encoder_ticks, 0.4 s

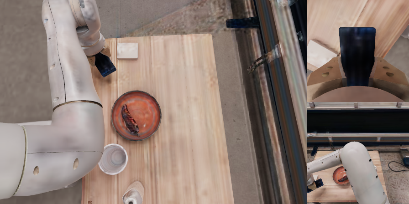R joints 24 51 72 82 -47 80 -19, 419 330 123, 0 0 -100, -89 -46 0, 58. Camera 589 -23 810, 3 23 -97, 99 -10 0
2320,2625,2867,2982,1516,2955,1832,58

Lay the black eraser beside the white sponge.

2323,2645,2860,2990,1495,2938,1841,33
